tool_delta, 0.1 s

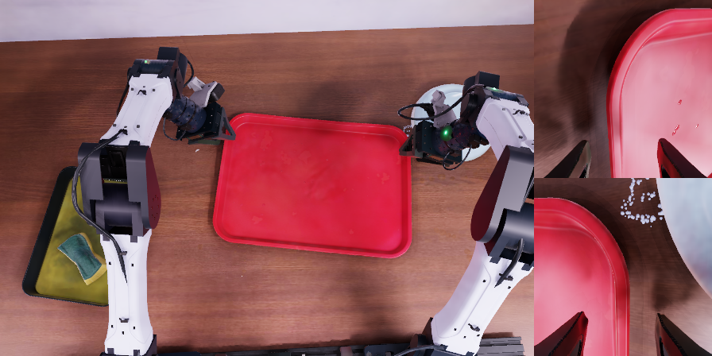R 312 871 399, -39 91 11, 91 40 -9, 40. L -95 868 436, 57 82 -6, 81 -57 -10, 40. Camera 902, 0 93 37, 100 0 0

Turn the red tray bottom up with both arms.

R493494507501499501501 L494502511501498497499
